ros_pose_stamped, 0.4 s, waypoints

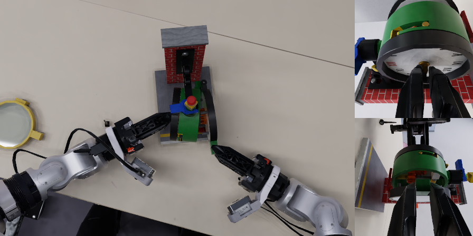R 252 -81 96, 37 93 2, -2 -1 100, 14. L 295 14 98, 60 -80 3, 8 2 -100, 8. Camera 142 -30 848, 20 4 -98, 18 -98 0
right_pose: {position: {x: 0.2516, y: -0.0811, z: 0.0956}, orientation: {x: 0.125, y: 0.689, z: 0.700, w: 0.139}}
right_gripper: {position: 0.0139}
left_pose: {position: {x: 0.2952, y: 0.0137, z: 0.0977}, orientation: {x: -0.194, y: 0.667, z: -0.673, w: 0.253}}
left_gripper: {position: 0.0078}

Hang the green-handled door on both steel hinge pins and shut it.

right_pose: {position: {x: 0.2501, y: -0.0753, z: 0.0964}, orientation: {x: 0.144, y: 0.686, z: 0.696, w: 0.158}}
right_gripper: {position: 0.0000}
left_pose: {position: {x: 0.2954, y: 0.0140, z: 0.0977}, orientation: {x: -0.194, y: 0.667, z: -0.673, w: 0.253}}
left_gripper: {position: 0.0000}
